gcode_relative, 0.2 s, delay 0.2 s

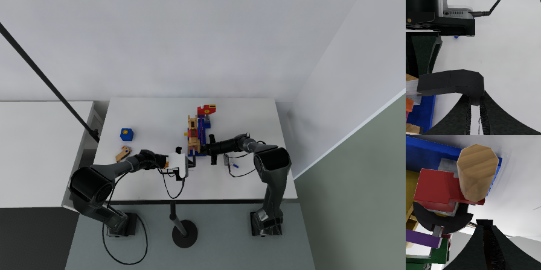R 311 -38 63, 8 80 -60, -97 -7 -21, 10. L 230 5 97, 16 -76 -63, -98 -7 -17, 12. Camera -120 -36 980, 50 -1 -87, 0 -100 1

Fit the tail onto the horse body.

T1 G91 G1 X0.0 Y0.0 Z0.0 A0.0 B0.0 C0.0 S0.0
T2 G91 G1 X0.6 Y0.7 Z0.3 A0.0 B0.0 C0.0 S0.0
